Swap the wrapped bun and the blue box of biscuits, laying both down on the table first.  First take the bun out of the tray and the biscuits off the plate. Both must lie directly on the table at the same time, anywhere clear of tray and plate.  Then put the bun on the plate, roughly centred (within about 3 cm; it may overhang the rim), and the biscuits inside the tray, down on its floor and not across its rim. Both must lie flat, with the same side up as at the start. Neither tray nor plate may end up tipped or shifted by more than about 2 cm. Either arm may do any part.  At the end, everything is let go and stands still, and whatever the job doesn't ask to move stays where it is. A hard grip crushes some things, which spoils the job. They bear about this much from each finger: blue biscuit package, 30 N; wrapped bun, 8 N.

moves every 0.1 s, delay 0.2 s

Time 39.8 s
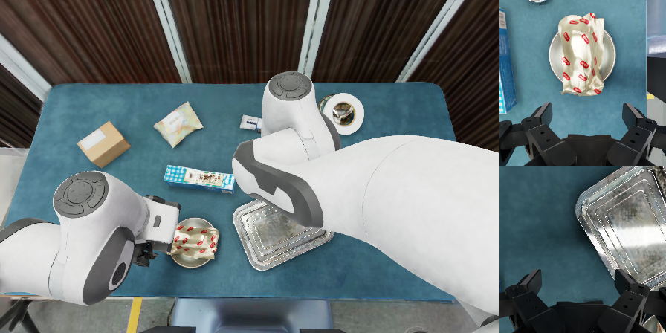C567 R510682321500600499484499401085e545551232 L439676277500600501486501401085e424544183

R447516509 L459499498
R447516509 L463499498
R446517508 L471499498
R446517508 L477500498
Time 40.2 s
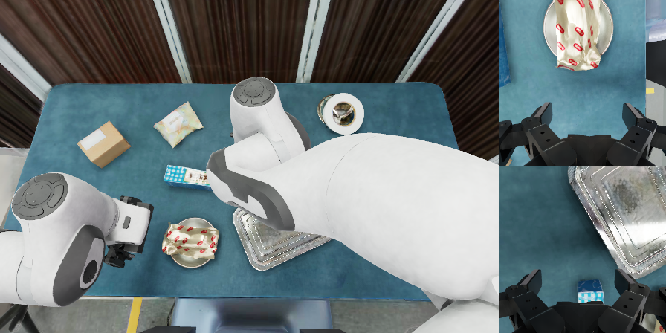C567 R494684321500600500484500401085e540554236 L426676277500600501486501401085e424545180

R446517507 L482499499
R446517507 L487499499
R448517507 L490499499
R453517507 L492499499
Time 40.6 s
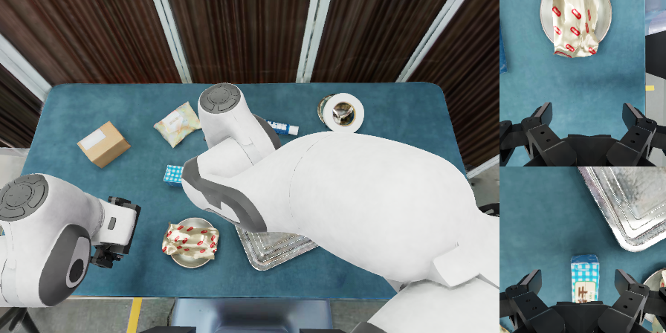C567 R479686320500600500484500401085e535557240 L422676276500600501486501401085e424545180

R463515507 L493499499
R469515507 L494499500
R474514507 L496499501
R477514507 L498499501
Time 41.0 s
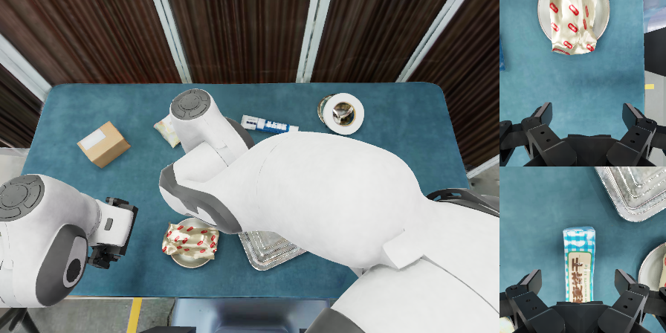C567 R470688320499600501484501401085e531560242 L421676276500600501484500401085e424545180

R479513506 L499499502
R482512506
R484512505
R488510506
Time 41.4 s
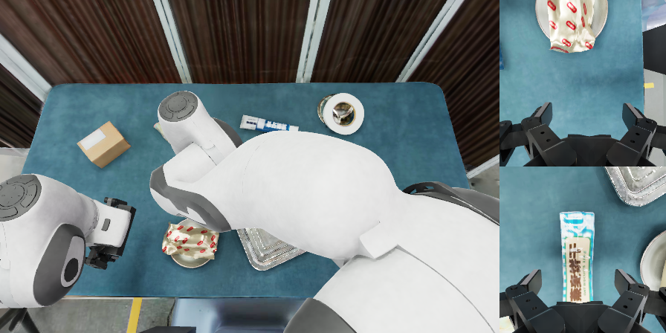C567 R465690320499600501483500401085e529562244 L420676276500600500483500401085e424545180

R489511505
R489512505
R489514505
R490513505
